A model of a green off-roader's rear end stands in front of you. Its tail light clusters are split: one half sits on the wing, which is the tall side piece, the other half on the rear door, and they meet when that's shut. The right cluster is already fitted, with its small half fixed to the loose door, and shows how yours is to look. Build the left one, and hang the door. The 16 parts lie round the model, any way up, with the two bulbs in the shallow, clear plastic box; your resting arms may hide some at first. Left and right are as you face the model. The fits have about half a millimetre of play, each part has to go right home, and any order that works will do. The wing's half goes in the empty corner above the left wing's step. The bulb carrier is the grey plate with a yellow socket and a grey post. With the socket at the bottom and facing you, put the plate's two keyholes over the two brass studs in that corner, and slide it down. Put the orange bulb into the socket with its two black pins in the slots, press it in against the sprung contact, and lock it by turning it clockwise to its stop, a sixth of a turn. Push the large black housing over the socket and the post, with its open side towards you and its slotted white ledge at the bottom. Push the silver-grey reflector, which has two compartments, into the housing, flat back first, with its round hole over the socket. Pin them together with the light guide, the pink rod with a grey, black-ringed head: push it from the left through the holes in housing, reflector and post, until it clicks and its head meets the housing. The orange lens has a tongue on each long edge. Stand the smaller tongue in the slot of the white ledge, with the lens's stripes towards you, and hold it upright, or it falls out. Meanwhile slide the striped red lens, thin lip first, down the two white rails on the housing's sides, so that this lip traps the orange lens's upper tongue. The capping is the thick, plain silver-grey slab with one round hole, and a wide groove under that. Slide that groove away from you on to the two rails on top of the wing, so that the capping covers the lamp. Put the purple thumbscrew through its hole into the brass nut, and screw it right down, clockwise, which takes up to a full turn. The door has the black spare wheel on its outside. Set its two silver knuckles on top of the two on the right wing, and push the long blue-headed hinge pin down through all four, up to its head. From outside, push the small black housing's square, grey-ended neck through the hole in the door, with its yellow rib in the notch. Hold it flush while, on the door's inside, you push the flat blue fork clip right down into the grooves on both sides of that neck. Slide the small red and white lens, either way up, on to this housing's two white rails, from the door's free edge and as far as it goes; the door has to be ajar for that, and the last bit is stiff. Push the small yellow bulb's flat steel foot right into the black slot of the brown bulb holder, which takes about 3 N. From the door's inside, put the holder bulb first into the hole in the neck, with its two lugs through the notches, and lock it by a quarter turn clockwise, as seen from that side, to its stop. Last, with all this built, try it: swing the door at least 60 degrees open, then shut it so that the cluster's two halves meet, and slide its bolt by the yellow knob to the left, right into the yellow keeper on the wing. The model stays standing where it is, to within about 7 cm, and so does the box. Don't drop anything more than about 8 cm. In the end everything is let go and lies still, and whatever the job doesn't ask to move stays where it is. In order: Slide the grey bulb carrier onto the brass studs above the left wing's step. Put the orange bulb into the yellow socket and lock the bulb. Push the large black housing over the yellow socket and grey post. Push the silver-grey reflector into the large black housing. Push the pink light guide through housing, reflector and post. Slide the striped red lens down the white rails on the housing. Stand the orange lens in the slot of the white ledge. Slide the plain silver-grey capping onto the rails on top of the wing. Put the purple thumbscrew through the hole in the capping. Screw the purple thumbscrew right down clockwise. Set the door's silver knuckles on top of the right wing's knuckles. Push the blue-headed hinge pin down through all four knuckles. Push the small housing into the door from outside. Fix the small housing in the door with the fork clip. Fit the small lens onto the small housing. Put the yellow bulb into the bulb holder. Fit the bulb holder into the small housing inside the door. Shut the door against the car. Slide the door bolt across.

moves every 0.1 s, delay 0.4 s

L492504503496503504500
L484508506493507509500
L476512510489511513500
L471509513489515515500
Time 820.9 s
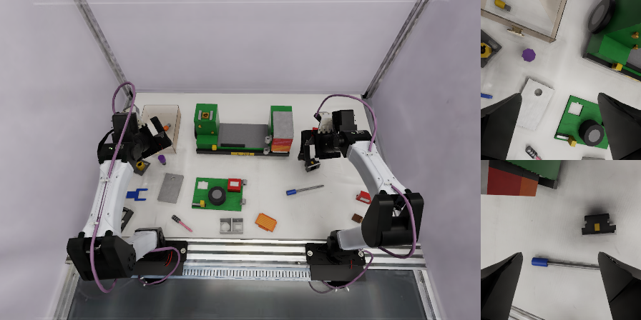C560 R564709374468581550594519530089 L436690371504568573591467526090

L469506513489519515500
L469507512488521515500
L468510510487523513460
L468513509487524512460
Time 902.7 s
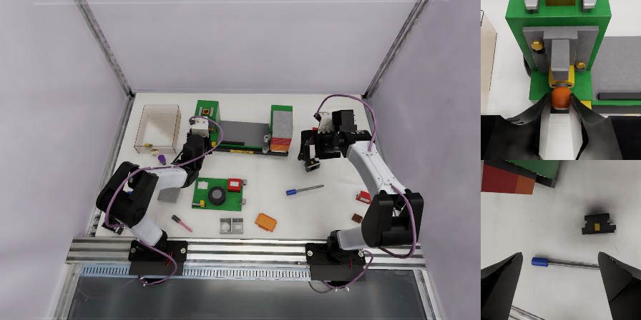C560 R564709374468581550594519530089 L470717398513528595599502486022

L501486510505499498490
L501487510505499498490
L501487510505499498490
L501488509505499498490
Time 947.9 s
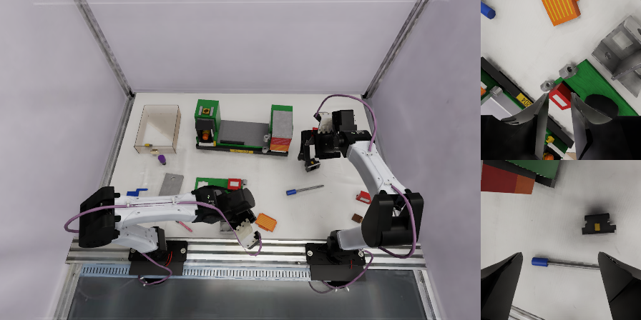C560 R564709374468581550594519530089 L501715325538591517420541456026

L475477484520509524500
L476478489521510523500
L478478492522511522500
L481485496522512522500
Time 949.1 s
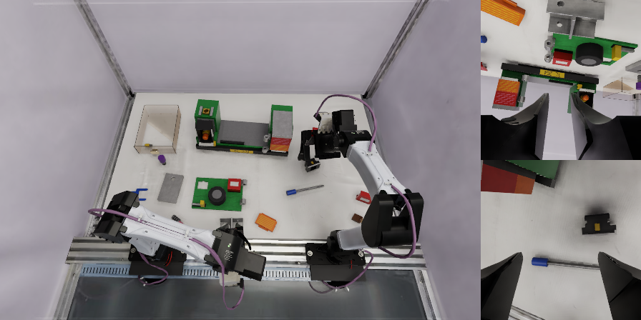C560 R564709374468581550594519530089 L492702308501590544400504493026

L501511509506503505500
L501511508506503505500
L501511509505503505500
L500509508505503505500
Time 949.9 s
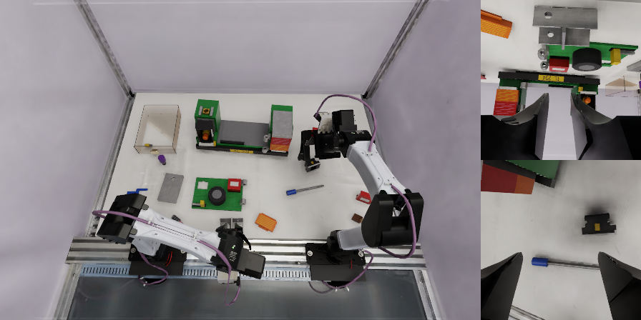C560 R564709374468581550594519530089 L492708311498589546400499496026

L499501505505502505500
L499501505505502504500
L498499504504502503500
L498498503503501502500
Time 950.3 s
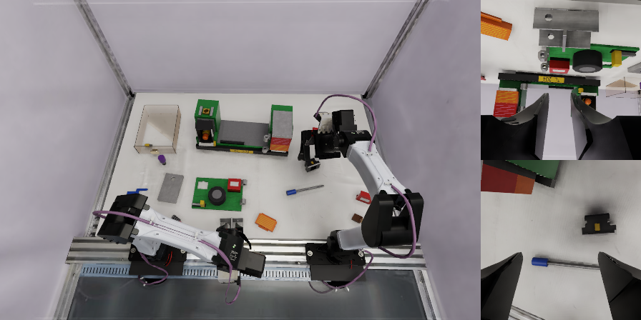C560 R564709374468581550594519530089 L492709311498589546400499496026

L497499501
L497499500
hold
hold
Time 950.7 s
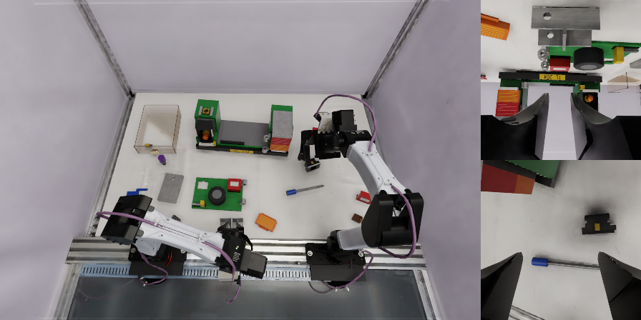C560 R564709374468581550594519530089 L493709312496587549400497498026

hold
hold
hold
L500512504
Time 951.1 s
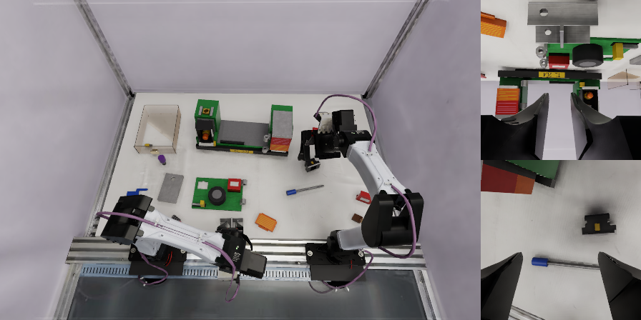C560 R564709374468581550594519530089 L492709312495586550400495498026

L500523508499500500500
L500534512
L504535512
L509526508498502497500
L512522505498502496500
L512519504498502495500
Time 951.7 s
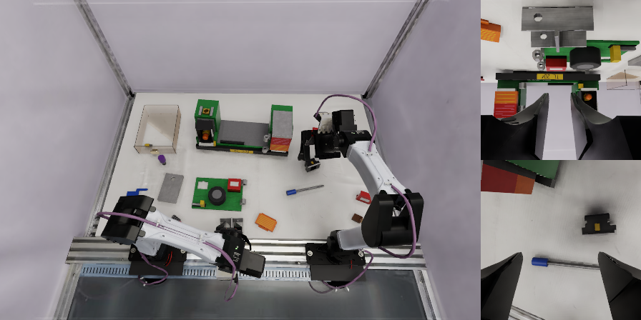C560 R564709374468581550594519530089 L490712314493586551400493497026

L509519504499502496500
L507517504499501497500
L508513503499501497500
L508511503499501496500
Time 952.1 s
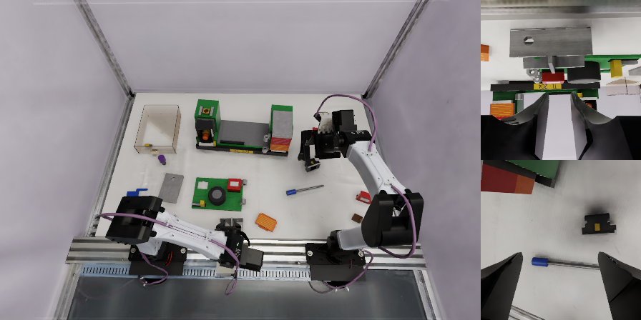C560 R564709374468581550594519530089 L490721317492586550400492498026

L507511503499501497500
L505511503
L506511503
L506508503
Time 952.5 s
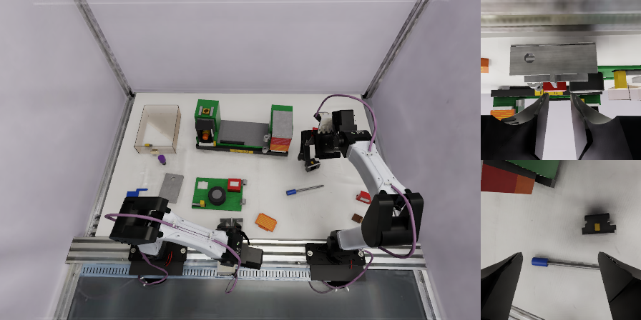C560 R564709374468581550594519530089 L490725318493586550400493498026

L505505502
L505503501
L504502500
L504502500
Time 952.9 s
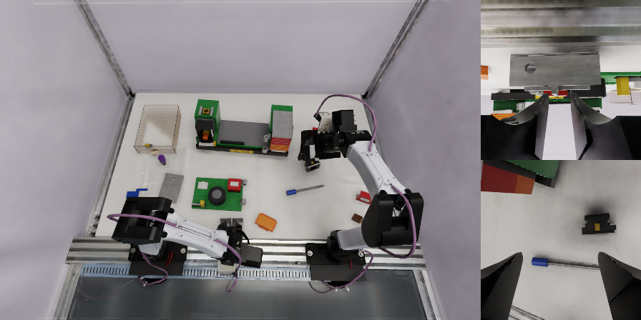C560 R564709374468581550594519530089 L491728319493587550400493498026

L503501500
L503501501
L502501501
hold
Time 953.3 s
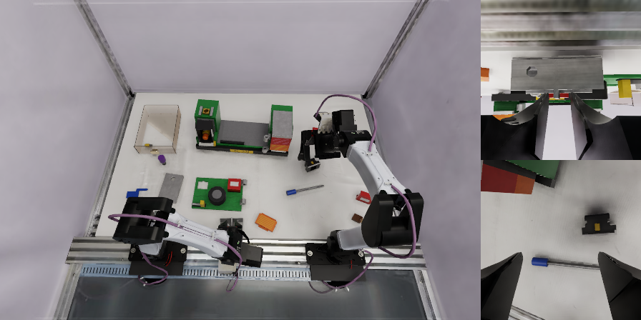C560 R564709374468581550594519530089 L491729319494587550400493499026

hold
hold
hold
L499500499500500500474
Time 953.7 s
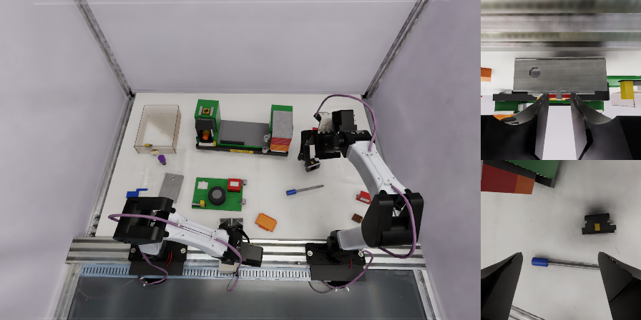C560 R564709374468581550594519530089 L492729319495587549400495499026

L499500500500500500474
L499500499500500500483
hold
hold
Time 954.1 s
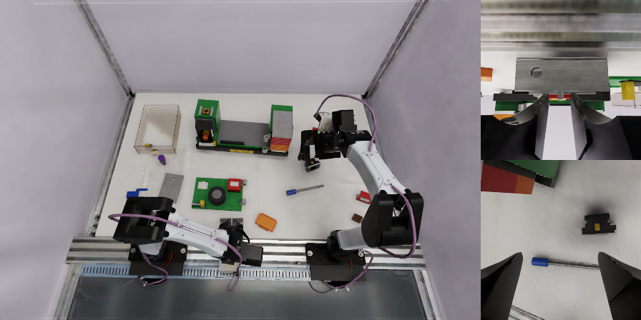C560 R564709374468581550594519530089 L492729319495587549400495499018

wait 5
L501493501
L502486501
L509469507502498495496
L517453513504497490496
L528446522507494482496
L534446531510493477496
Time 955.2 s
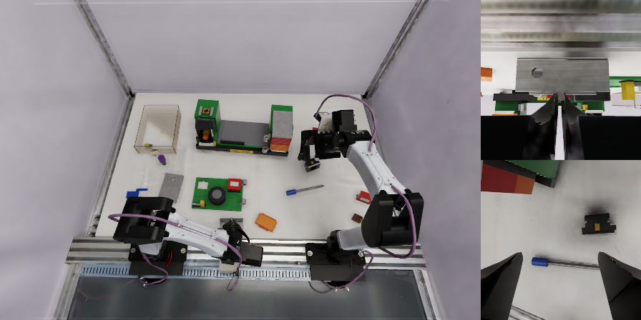C560 R564709374468581550594519530089 L492729319495587549400495499004

L532455537513491476496
L532461539515491476496
L534462540516491474496
L535461540518490471496
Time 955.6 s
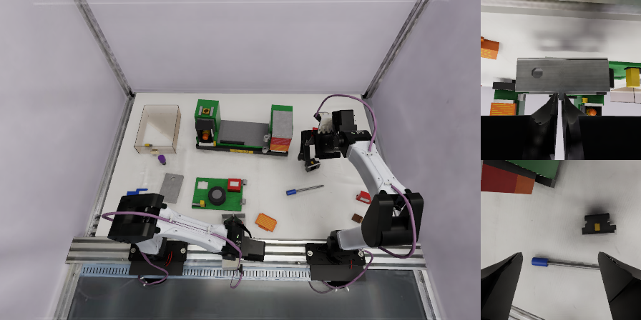C560 R564709374468581550594519530089 L495719323500586551400504494005

L532461542518489471496
L529461542519488471496
L522463543519487472496
L518466543520486473496
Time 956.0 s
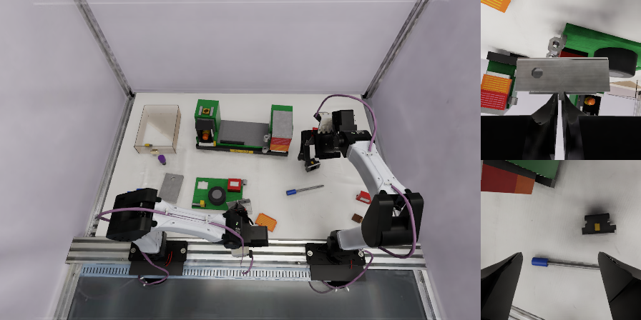C560 R564709374468581550594519530089 L499715333507579560403520486005

L512469542520485474496
L510470541520484475496
L505472540520484475496
L502474539520483476496
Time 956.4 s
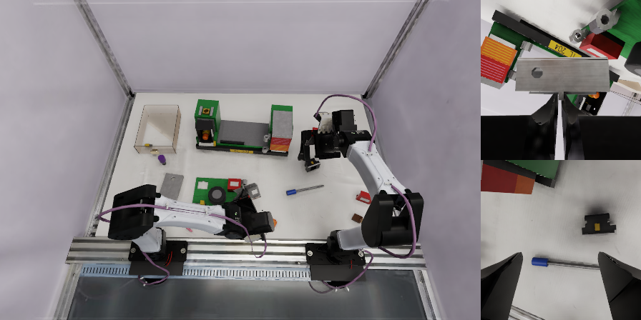C560 R564709374468581550594519530089 L503710343516568571412542479005

L496475538521482476496
L494475537521481476496
L489477534521480475496
L484478532520480475496
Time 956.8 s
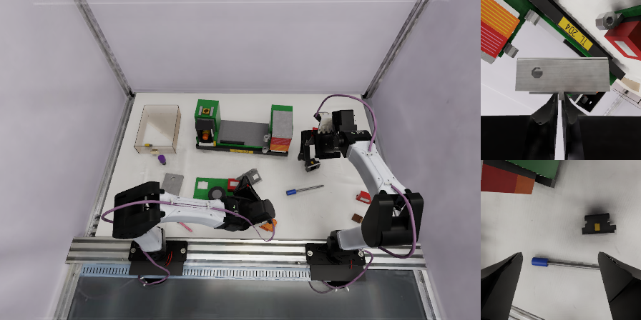C560 R564709374468581550594519530089 L503708351516557581422557475005

L479479529520479475496
L475480527520479475496
L471483523520478475496
L468485520520478475496
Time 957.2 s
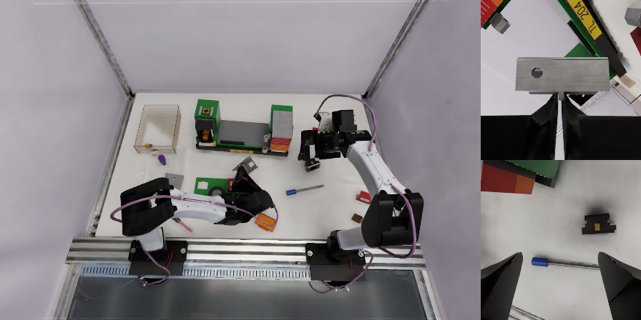C560 R564709374468581550594519530089 L499708361509541591437573473005

L470486515518481477496
L474485511516483479496
L478485508515486481496
L480486507514487482496
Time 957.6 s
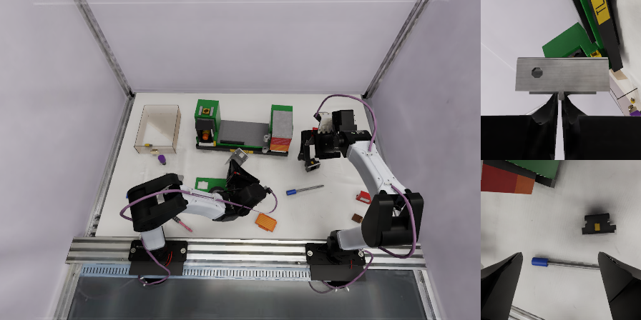C560 R564709374468581550594519530089 L490709367497528596453585474005

L478489506512487483496
L476491506511487484496
L476491505511487484496
L476493504511487484496
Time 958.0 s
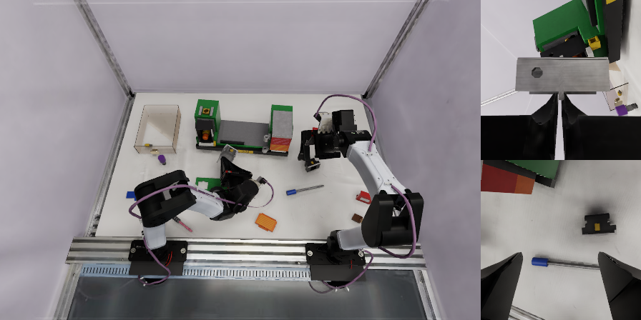C560 R564709374468581550594519530089 L483710369488518598466592479005

L477495503511488484496
L477494503511488484496
L476494503511488484496
L476494502511488485496
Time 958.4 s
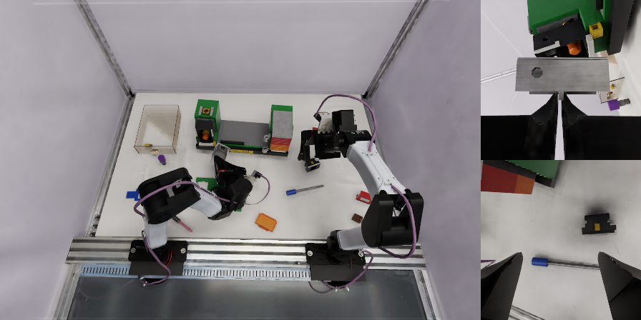C560 R564709374468581550594519530089 L476710370479513597475595481005

L472496506511487484496
L471498508512486484496
L477497508510489486496
L487495512509493488496
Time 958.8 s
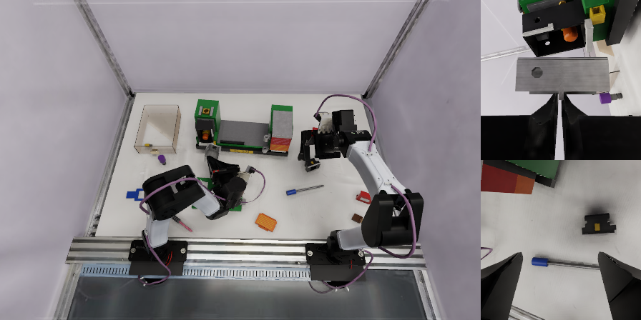C560 R564709374468581550594519530089 L470712371470509595485598485005

L497492515507497491496
L502491518506499492496
L505492517505500493496
L508491516505501493496
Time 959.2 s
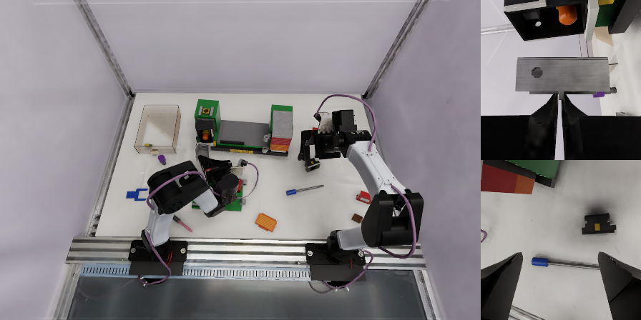C560 R564709374468581550594519530089 L463714373461507592492599489005

L510493515505502494496
L510493517505502495496
L509494518504502495496
L509492518505502494496
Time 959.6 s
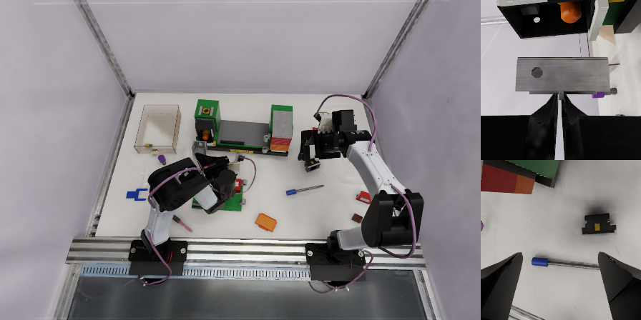C560 R564709374468581550594519530089 L461713375457506590495599491005

L509491517505502494496
L509491514505502494496
L508493511504503495496
L508493509504503496496
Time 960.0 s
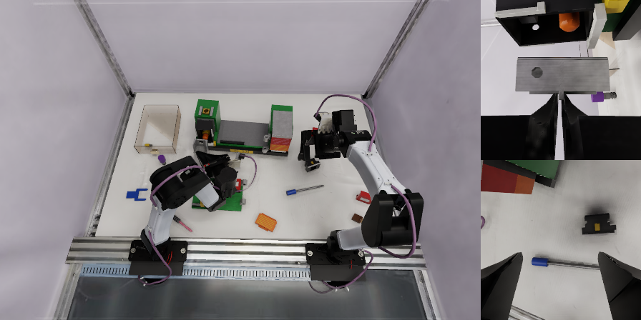C560 R564709374468581550594519530089 L461714378457506590495599491004

L508493509504502496496
L507493508504502495496
L507493508504502495496
L506493507504502495496
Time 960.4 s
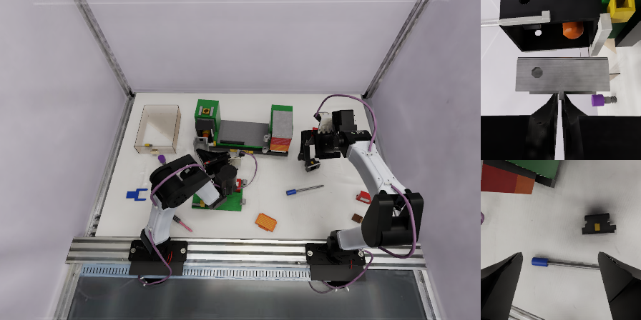C560 R564709374468581550594519530089 L462713380457506590496600492005

L504494505503501496496
L502496502503501497496
L501498501
hold
